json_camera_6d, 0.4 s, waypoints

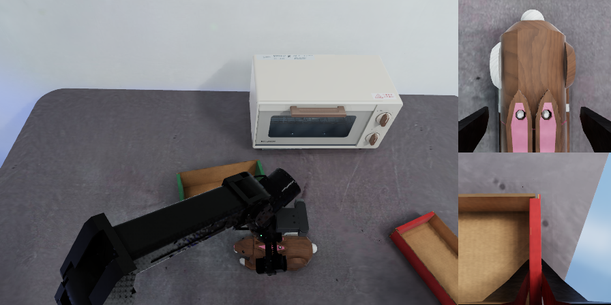R 536 341 644, 45 38 81, 39 73 -56, 8. L 103 206 708, 34 58 74, -3 79 -61, 81. Camera 739, 1 -62 -79
{"right": {"position": [0.536, 0.341, 0.644], "rotation": [0.804, -0.567, -0.181, 0.388, 0.730, -0.562], "gripper": 0.008}, "left": {"position": [0.103, 0.206, 0.708], "rotation": [0.940, -0.188, -0.285, -0.028, 0.790, -0.612], "gripper": 0.081}}

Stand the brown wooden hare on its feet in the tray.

{"right": {"position": [0.536, 0.341, 0.644], "rotation": [0.802, -0.568, -0.183, 0.388, 0.730, -0.563], "gripper": 0.000}, "left": {"position": [0.107, 0.214, 0.720], "rotation": [0.942, -0.190, -0.276, -0.020, 0.790, -0.612], "gripper": 0.082}}
